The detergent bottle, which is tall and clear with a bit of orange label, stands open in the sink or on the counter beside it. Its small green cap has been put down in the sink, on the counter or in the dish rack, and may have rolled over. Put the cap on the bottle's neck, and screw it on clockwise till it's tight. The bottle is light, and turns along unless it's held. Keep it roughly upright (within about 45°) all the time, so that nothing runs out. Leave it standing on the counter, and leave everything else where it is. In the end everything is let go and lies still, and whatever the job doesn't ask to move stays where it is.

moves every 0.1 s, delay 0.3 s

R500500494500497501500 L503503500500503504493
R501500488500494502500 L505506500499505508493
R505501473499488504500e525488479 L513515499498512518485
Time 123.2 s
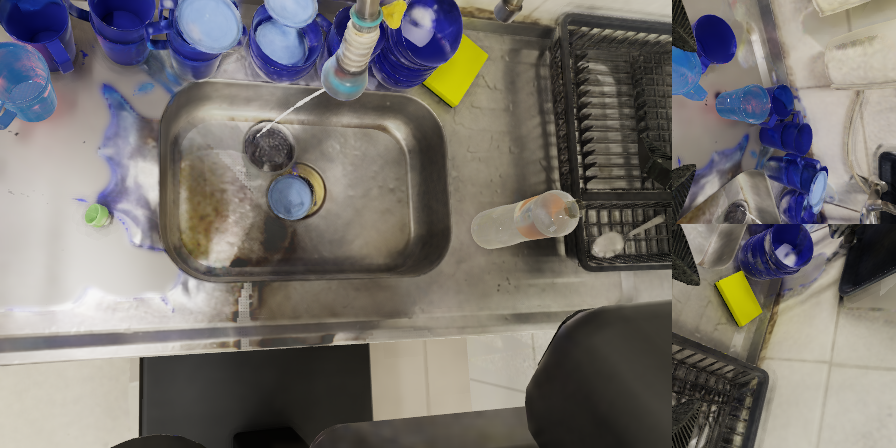C571 R660643316463556574590501544095e638636209 L442646277525557578595501469095e476613157

R506500462498482507500e534482473 L519521500498518526488
R512503454497480506500 L526526498497520528483e485468484
R510503455498481506500 L526527498496520528488e481466487
R505503458499485506500e520483476 L527528496495521529483
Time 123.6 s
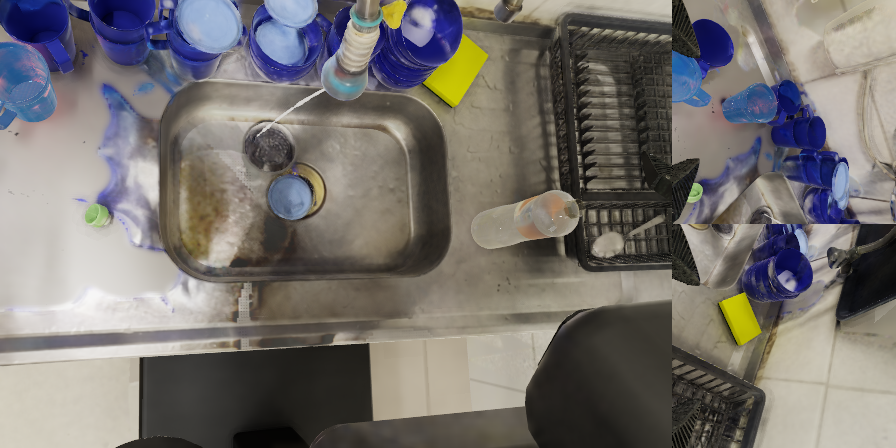C571 R659642306446553565579507560095e643633204 L445650277521564574586524455083e474609154

R501504461500488505500e516483472 L527527497496521529488
R497508463500495503500 L529526497495520528483
R491509466501500503500 L530525497494519527488
R482509470504505503500e470498460 L533523497491518527491
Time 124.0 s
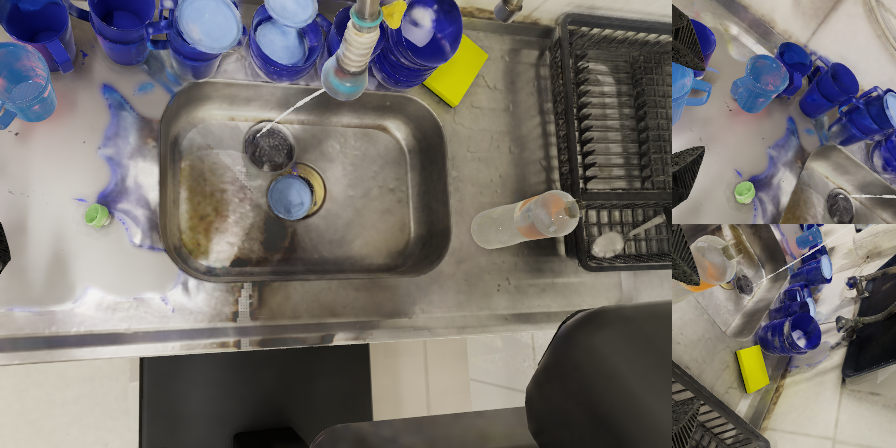C571 R661642290427547550562513578095e650628195 L453660278509574566552553434065e466599152

R478510474506510502500e460495453 L535523496489516527500
R474514474505516501500 L541521498487514526500
R470515476506520501500 L544521498485512526500
R467515478507522500500e470428413 L546520500484511528500e520574553
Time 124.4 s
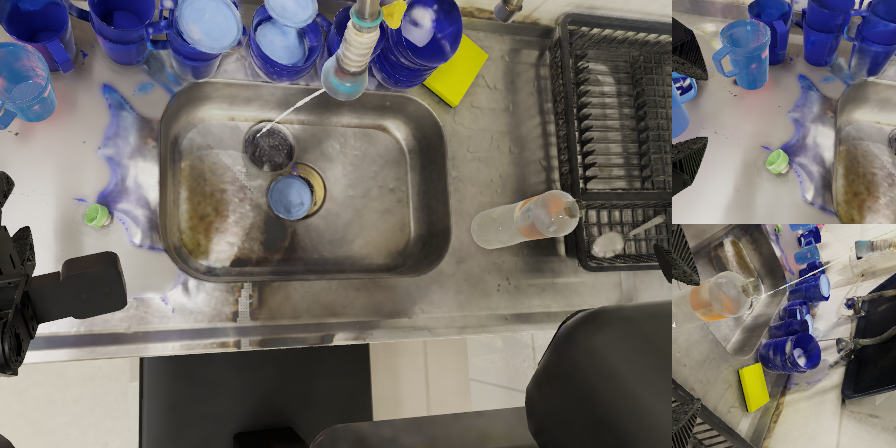C571 R655644279429542557566510575095e642624180 L461669277488582556510557419053e456597160

R465519471504521501500e491404416 L547520502483510531500e549582544
R465521468502518502500e495414442 L546517504483508529500e561574537
R467521469500515502500 L542514506485506526500e562557531
R477514481501510501500 L528508507492504516500
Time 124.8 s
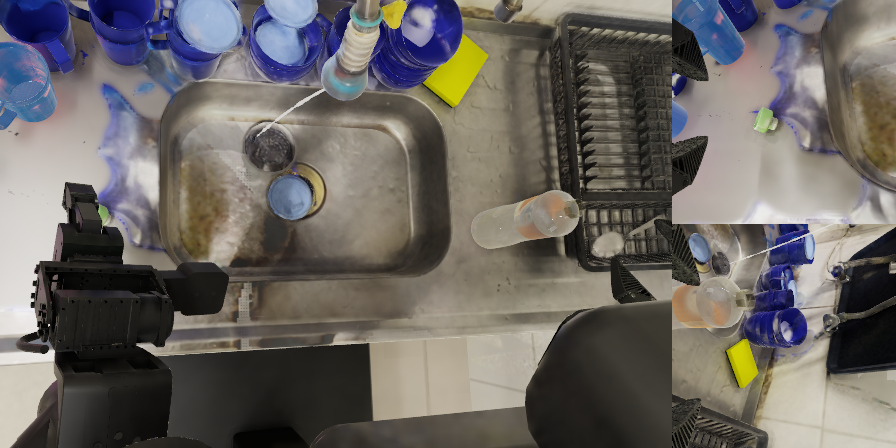C571 R645647275452531582586499551095e627610157 L474677274462584540479534408053e456614176

R484508488501506502500e499479492 L517506504495503508500
R494505494500503501500e504489497 L507503502498501504500e518507498
R496504496 L503501501e514503494
L500501498
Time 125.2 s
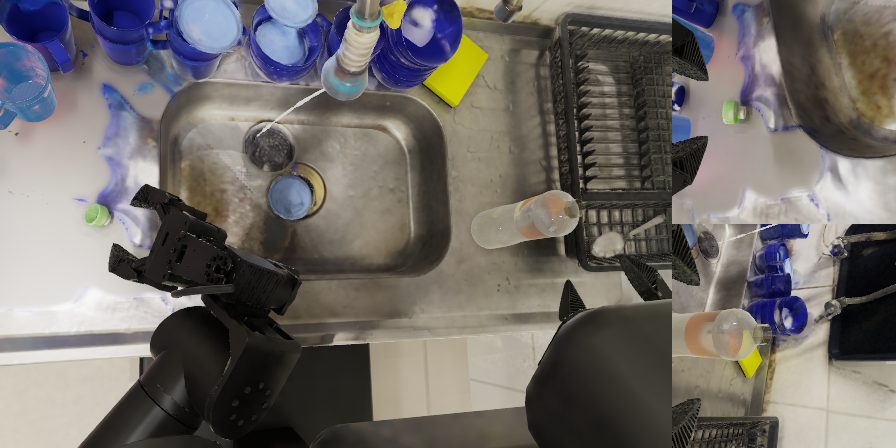C571 R637652268466528590593499536095e625590145 L486681275443577530467512406053e473632185

hold
hold
hold
R497504505501503500500 L495505501
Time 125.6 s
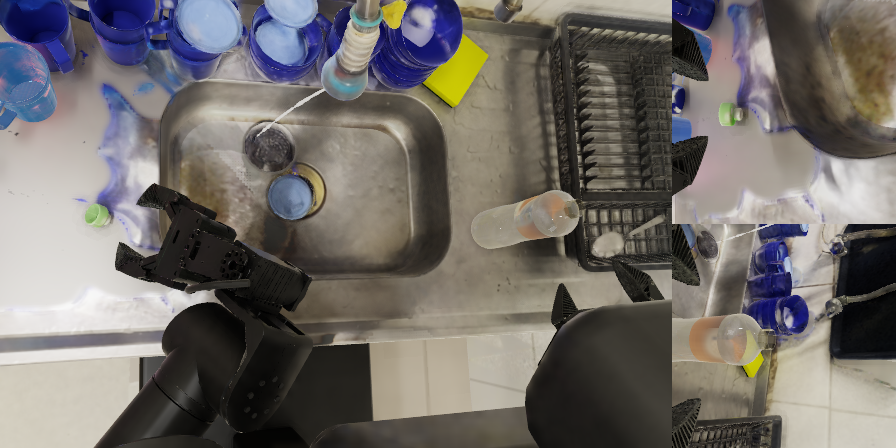C571 R636653267466529590594500535095e625589145 L486681275442576530467512406053e477633184

R494507510502506500500 L490511502
R488514524506514502500e498515505 L479523504e505498489
R484520534508520502500e499526511 L471532507e507498489
R480517534506515503500 L473532504
R487508533506511503500 L478526505
R496502524504508502500e506519511 L486516505
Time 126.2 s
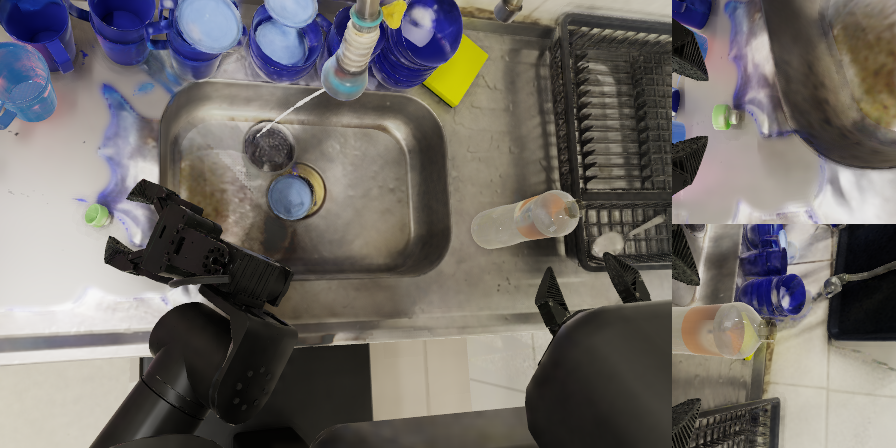C571 R633659275485523596599498516095e624594146 L480689278443576531466513407053e477632183

R496501515502504501500e516509507 L490509504
R497501506 L495504503e504501500
R498501502 L498501502e504501499
hold
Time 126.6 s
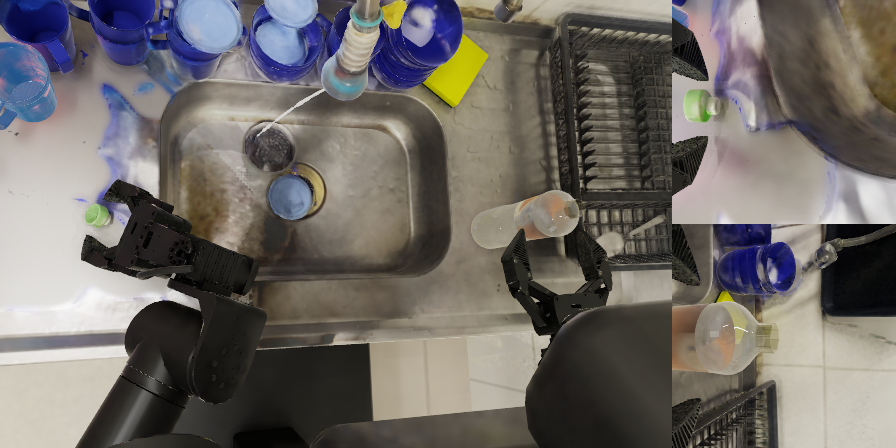C571 R630661284496518598600500504095e623602150 L474697279442576530467512406053e478632183

hold
hold
R500500501500500500460 L500500500500500500460
R500500501500500500460 L500500500500500500460
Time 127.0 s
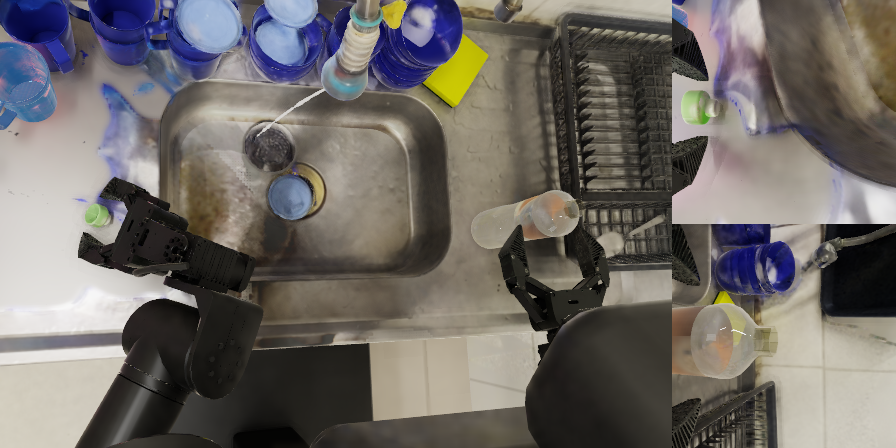C571 R630661285496517598600500504095e625602151 L473697280442576530467512406053e478633183

R500500500500500500460 L500500500500500500460
R500500500500500500460 L500500500500500500471
R500500500500500500460 L500500500500500500471
R500500500500500500460 L500500500500500500471
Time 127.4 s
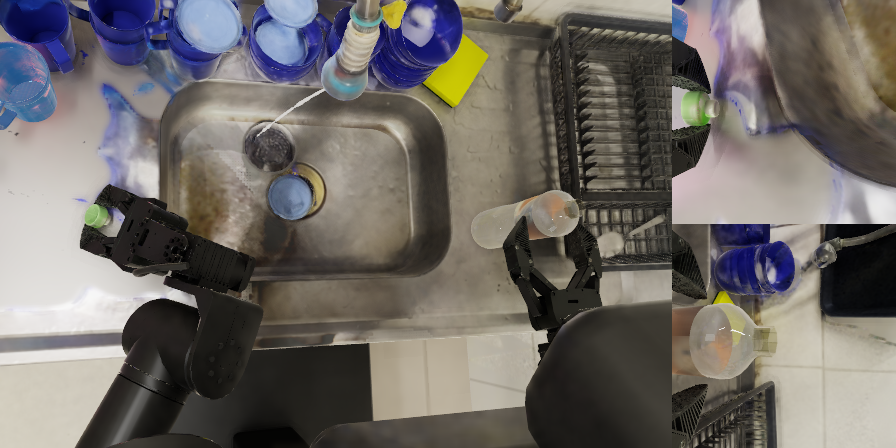C571 R630661285496517598600500504062e626602151 L473697280442576530467512406030e478633183

R500500500500500500460
R500494500 L502492499
R500488500 L504484498
R491479500501497500490e526483496 L516473498502498489490
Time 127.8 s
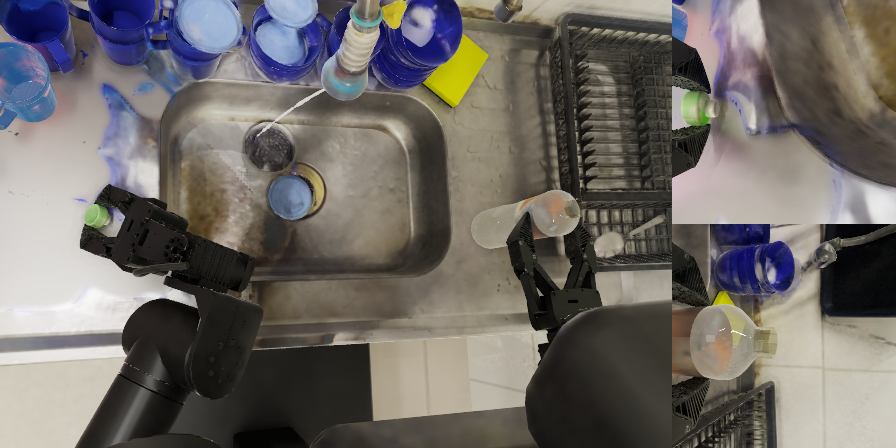C571 R630661285496517598600500504062e626602150 L473697280442576530467512406030e478632182

R482474500501494500490e535479497 L527465498504497479490
R461483499500486500490 L533461501507495471490
R451494498500484501490 L537465501508494467490e503491480
R446500497501482501490 L536465501508494466490e504490479
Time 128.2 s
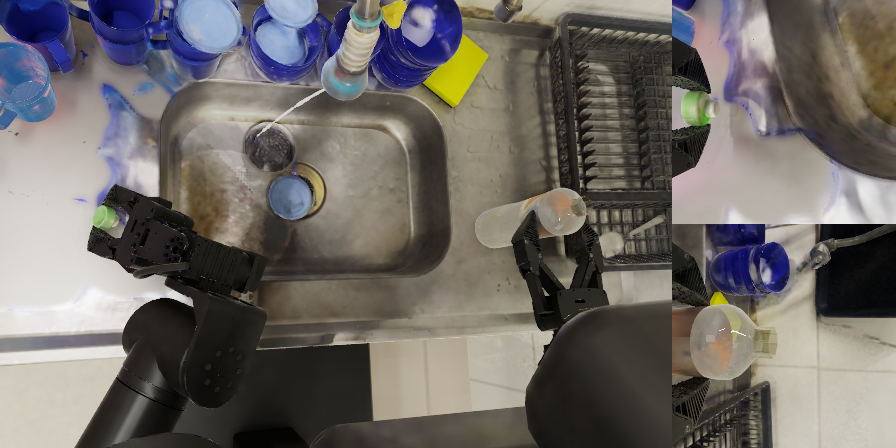C571 R627655285493517598600499508062e631599150 L480688279454583530472518406030e478631180

R446500499501482501490e530505514 L536465499508493465490
R446501499501482500490e530508517 L534465500508493466490
R444501498501481500490 L535466499507493466490
R445500499501482500490 L534467499506493466490
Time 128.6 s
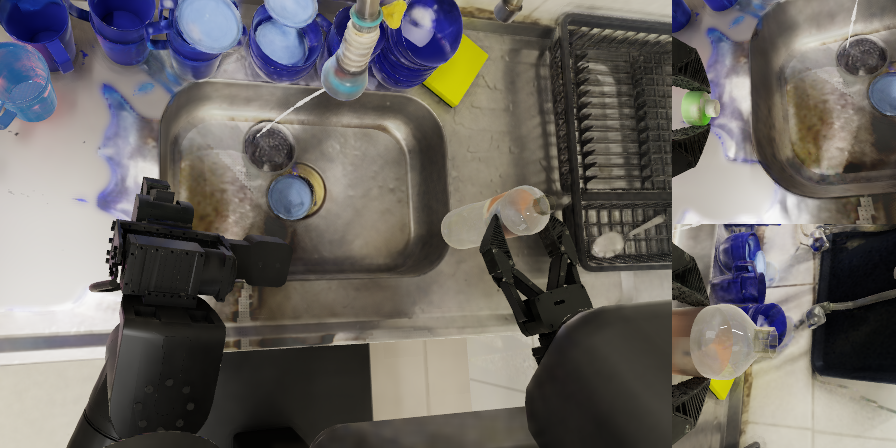C571 R607655283470518594595500530062e640598152 L497674280497592538494538408030e478627173

R446500500501482500490 L533467499506493466490e505482474
R445497500502482501490 L532468499507492466490e506479473
R445497500502482501490 L532469498506493467490
R445498500502482501490e498526520 L533470497505493466490
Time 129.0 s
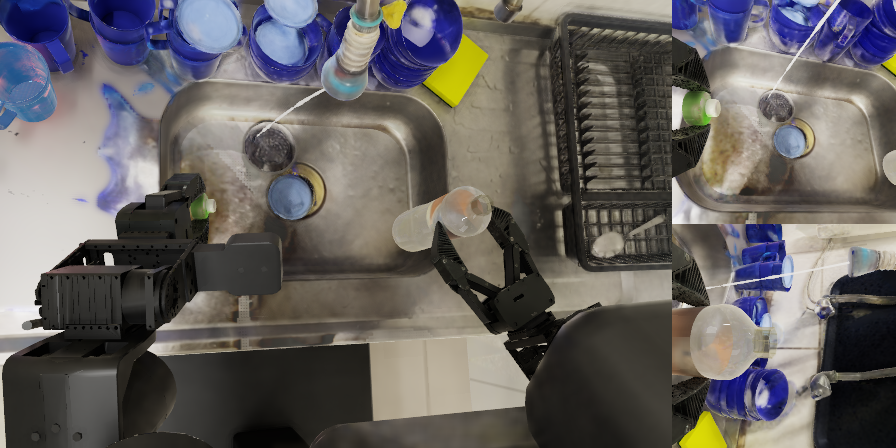C571 R585657281447519583584500554062e647603159 L514660280539578549523543413030e482622163

R446498500502482501490e494528522 L533470499506493466490e515484480
R452498502501485501490 L534472499506493466490e507484484
R457497502501487501490 L536474496505495466490
R470496502502491501490 L538472497505495465490
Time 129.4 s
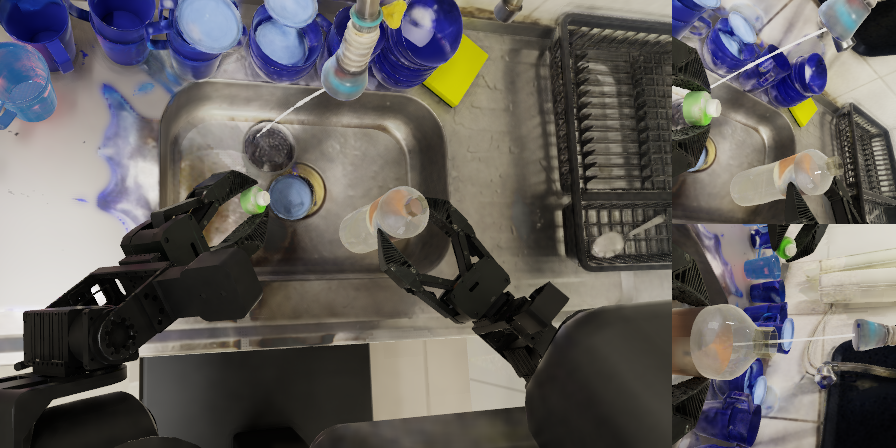C571 R563658279427518566567500574062e648611167 L529645281565544562552534421030e489616155

R481496502502494500490 L538471499505494464490e511500498
R491498502501497500490 L537484499504495472490e499504504
R496496501 L537501495502499481490
R499497501 L528507498501500490490
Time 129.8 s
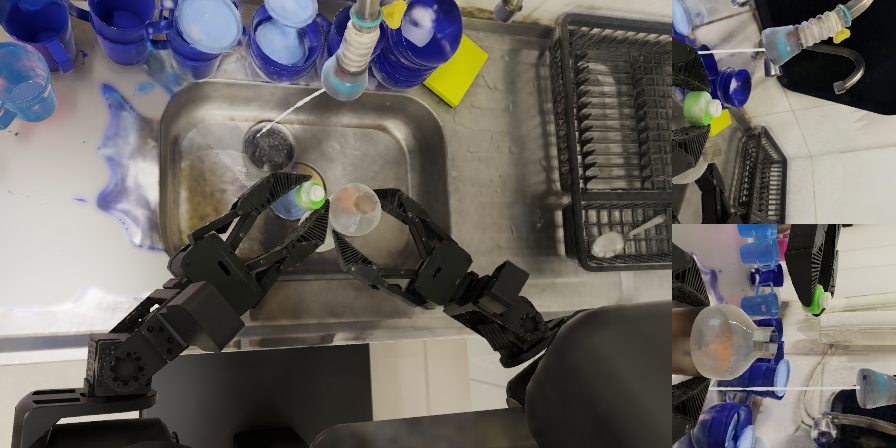C571 R550659279419518556557500582062e647618173 L543631281571502570570511429030e495613151

R499497500 L518510501500500497490e489508509
R499497500 L509506501e483505507
R499497500 L506502498
R499498500
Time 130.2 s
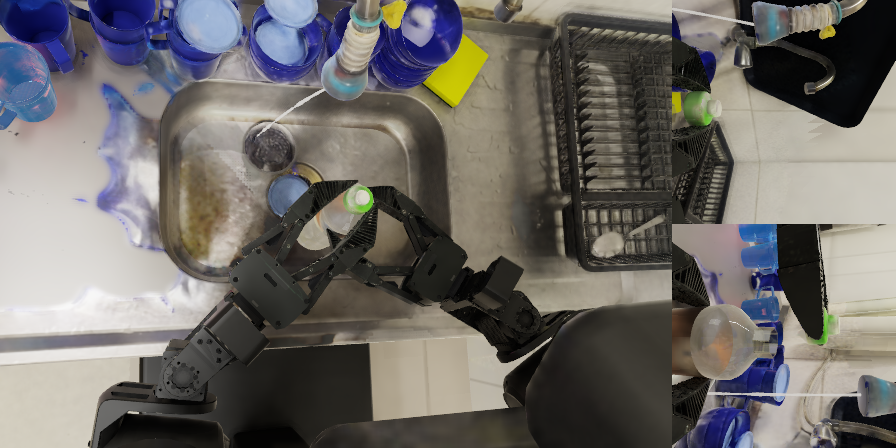C571 R550659280419518555556499583062e647619174 L554633281569489572572500431030e496616153

R499498500
hold
hold
hold
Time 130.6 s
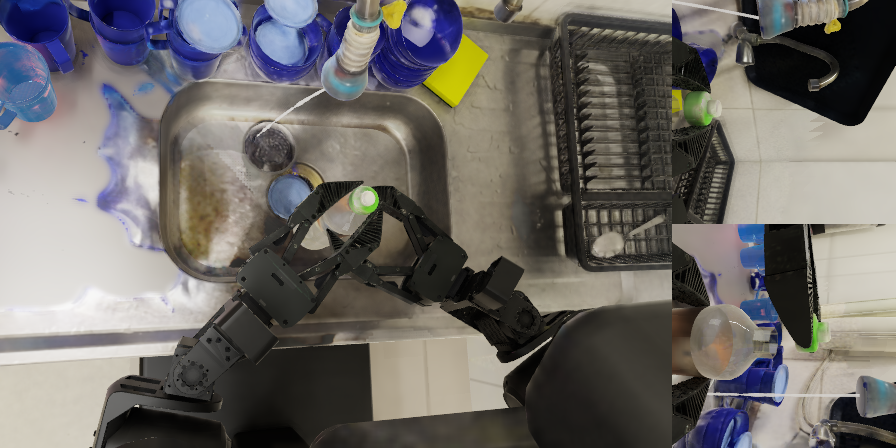C571 R549658280418517555556499583062e647619174 L555634280570489571571501430030e492616154

R500499501500501500490 L502509502494498505490
R500499501500503500490 L505517505488496510490
L503514502492497506490e482495500
L501511500e472502508
L502515497500503501490
R501500500500499500490 L501513499
R501500500500497500490 L501511499500503500490e480505512
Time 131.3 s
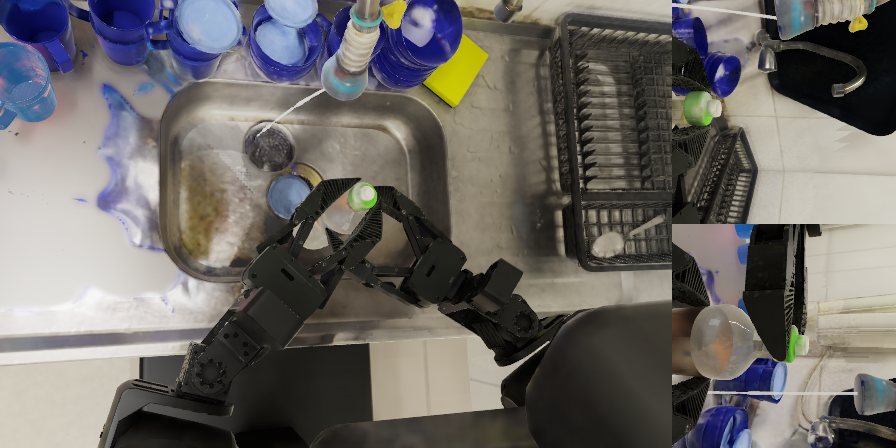C571 R549658280420517557558500582062e646619174 L556640282567503574574500433030e489615154

R500499500500496500490 L500513499499504500490e476505514
R499498500501493500490 L500513498499509501490
R498496500501490501490 L500512498498511501490
R498496501501488501490 L500511499498512502490
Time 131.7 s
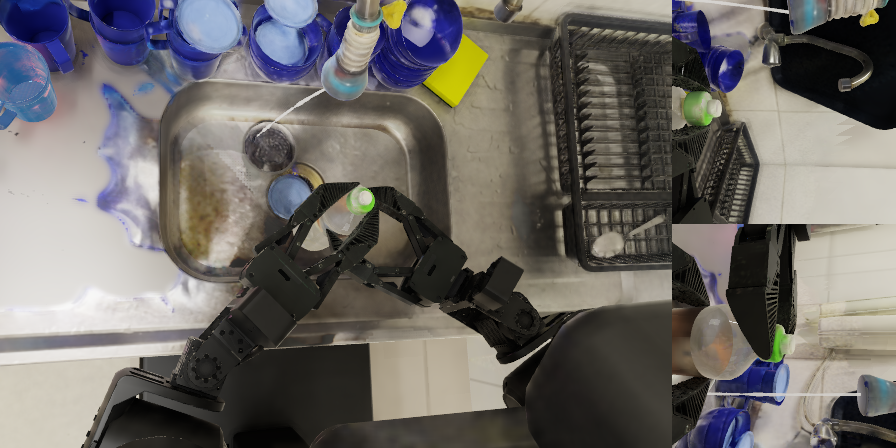C571 R550659279418518555555500583062e647619175 L557642282570501571571501430030e481617158

R499495501502488501490 L500510500498513502490
R499495501502487501490 L499508500499515502490
R499495501501486501490 L498506500499515502490
R499496501501485500490 L498504501499516502490
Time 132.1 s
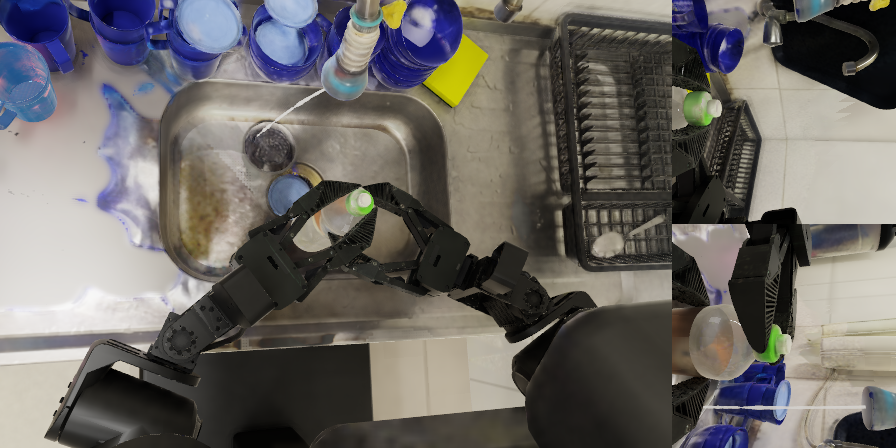C571 R549659279411518541542501591062e651621182 L557643281582501558558500418030e473620166

R499496501502484500490 L498503501500517501490
R499497501502480501490 L498502501500521501490
R500497501501477501490 L499501501500525501490
R500497503501476500490 L499500503501526502490
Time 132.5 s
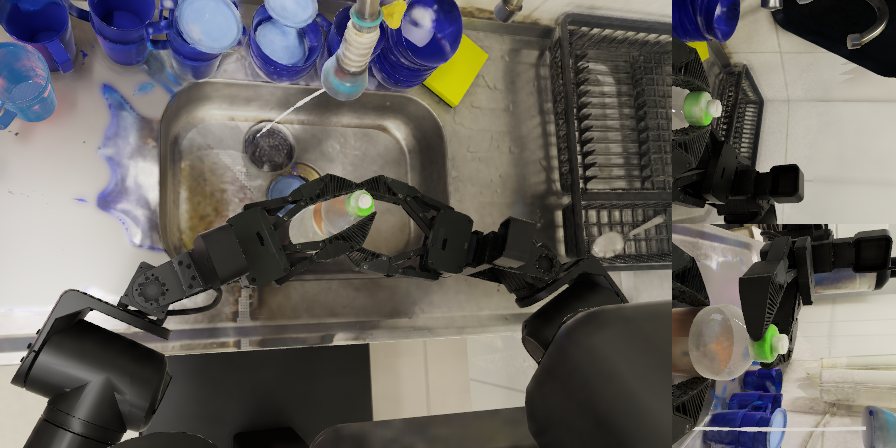C571 R549659277404517521522500598062e655624194 L558643279593502536536500407030e466624178

R500497503501477500490e491512548 L498500503501526502490
R501498503501479500490e487510544 L498501503501523501490
R500498504501481500490 L498501505501521501490e509510548
R500498504501485500490 L499501504500516501490
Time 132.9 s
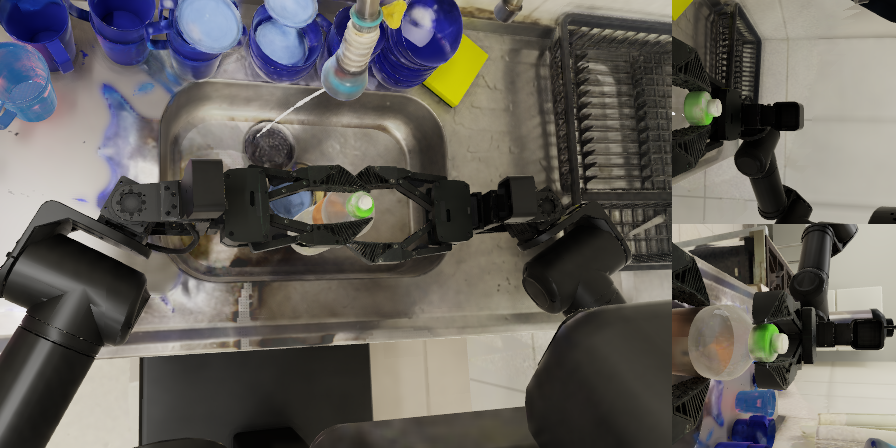C571 R549658275402517488487500599062e655628210 L558643277600502499499500400030e461628197

R500498504501489501490 L500500505500512500490
R500498501500494501490 L500501502500506500490
hold
R499499498
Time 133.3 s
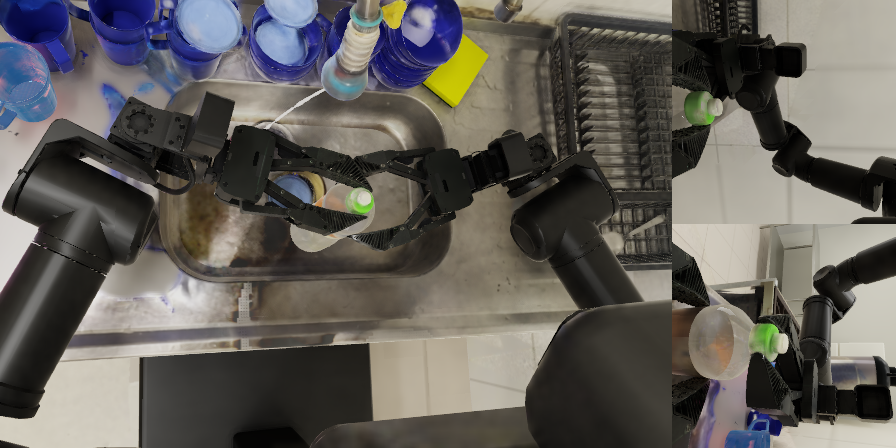C571 R549658276407517467467499594062e651630222 L558643277597503475475500403031e463631212

R499499498
R499499498
R499499498
R499499498
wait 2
L500501500500500500516
L500501500500500500516
L500501501500500500514
R502500503 L500500501500500500506
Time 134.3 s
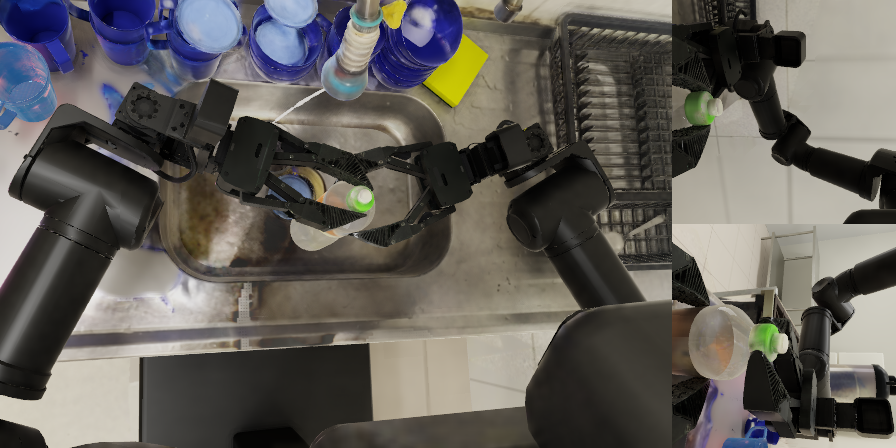C571 R549658276408517466465499594062e650631225 L558643278596503473473500404031e464631215

R502501503
R502501503
R501502502
R501502502
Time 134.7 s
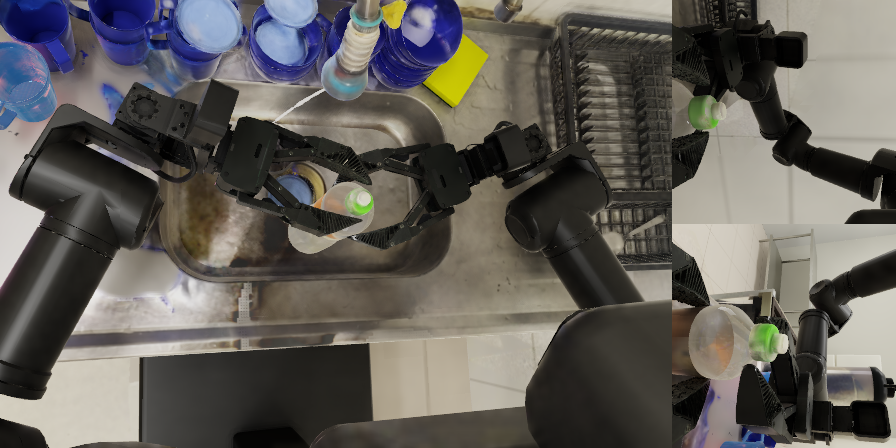C571 R549657276408516465464499593062e650631225 L558643278596503473473500404045e464631215

R501502501 L496499501500500500536
L492499502500500500536
R509499503500503499490 L484498502500500500540
R518498505500505499490 L478496501500500500525
R541494509500512499490 L463494500500496501514
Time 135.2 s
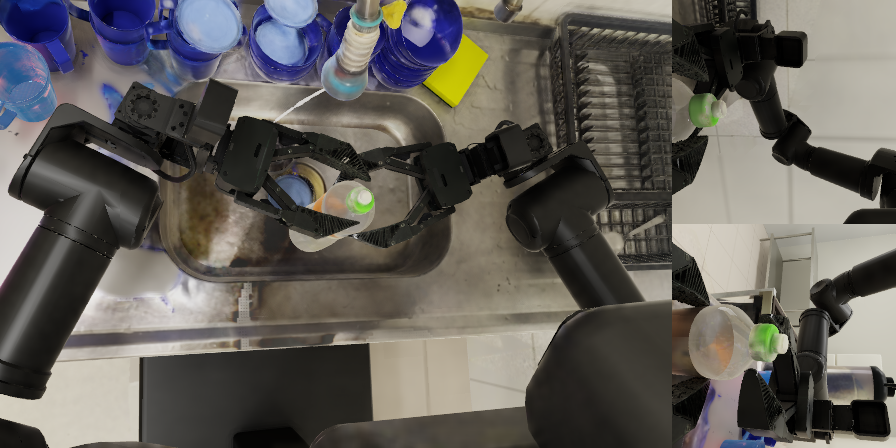C571 R549658276408516465465499594062e651630224 L557643278596503473473500404070e463631215

R558491513500518499490 L451492498500492502506
R570494513499519498490 L460494497500493502500
R570497511499517498490e523479461 L475496497499495502500
R570501511499516498490e514484467 L490498498
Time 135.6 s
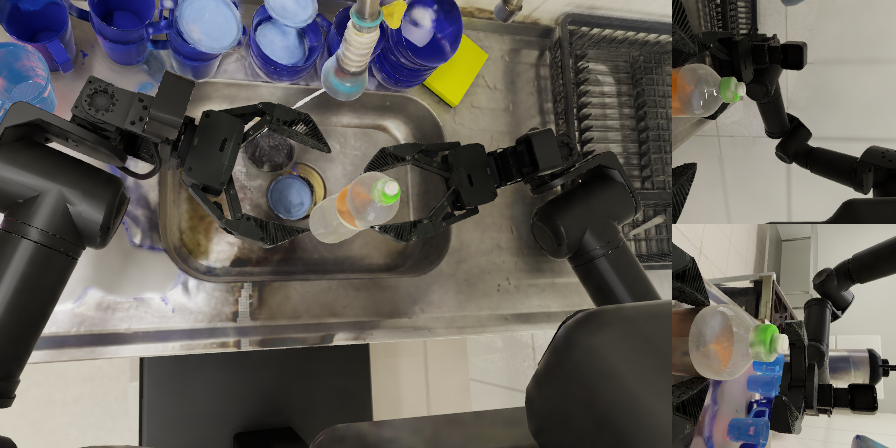C571 R563654282403517481481498598062e658626217 L543640278597504478478500402094e458627212

R569502512499515499490 L496500498
R571504513499514499490
R571503514499514499490
R570503515499514499490
